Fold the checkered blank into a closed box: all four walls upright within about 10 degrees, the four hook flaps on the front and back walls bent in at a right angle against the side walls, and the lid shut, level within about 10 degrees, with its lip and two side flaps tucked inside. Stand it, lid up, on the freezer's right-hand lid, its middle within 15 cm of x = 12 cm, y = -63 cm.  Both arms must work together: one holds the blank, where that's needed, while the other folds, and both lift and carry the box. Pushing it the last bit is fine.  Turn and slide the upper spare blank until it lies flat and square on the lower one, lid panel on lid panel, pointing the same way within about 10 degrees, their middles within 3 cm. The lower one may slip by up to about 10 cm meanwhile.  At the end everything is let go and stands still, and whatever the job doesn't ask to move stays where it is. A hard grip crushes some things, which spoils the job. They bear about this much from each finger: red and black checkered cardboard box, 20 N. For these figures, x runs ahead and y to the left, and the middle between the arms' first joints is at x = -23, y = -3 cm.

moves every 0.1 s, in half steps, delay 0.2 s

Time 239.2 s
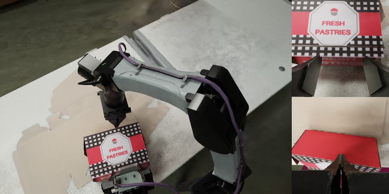C562 R475652303483598493594518530000 L486657272473532591596501528078

R502500497
R502500497
R502500497
R502500497
R502500497
R502500497
R502500497
R502500497
R502500497
R502500497
R502500497
R502500497
R502506497 L500492500
R502512497 L500484500
R502518497 L501470498502500501500
R501522498 L501458498503500502500
R501520498 L501448498505500503500
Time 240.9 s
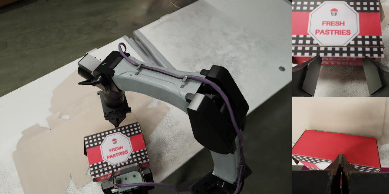C562 R475652303483598493594518530000 L486657272473532591596501528078

R501518498 L502446501504498505500
R501516498 L502448501504498505500
R500514500 L498462499503498506500
R497512501 L495472497500498509500
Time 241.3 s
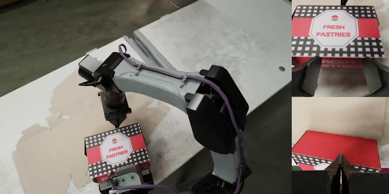C562 R475653303483598493594518530000 L486651272474530592596498528078

R497512501 L493476496499498511500
R497512501 L495472497498498508500
R496510503 L497468498499498506500
R495508504 L497466498499498506500
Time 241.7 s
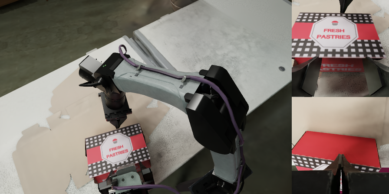C562 R475654302484598492594518530000 L486648273474529592596498528078

R493506505 L497472498498498508500
R494506506 L496478495498498508500
R494506506 L496484495498498508500
R494506506 L494486494499498506500
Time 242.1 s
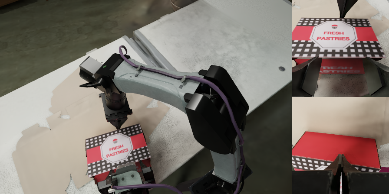C562 R476654302484598492594517530000 L487645273474529592596497528078

R494504506 L494486494499498506500
R497504505 L496486495499498506500
R498504503 L496486495499498506500
L495490497499498506500
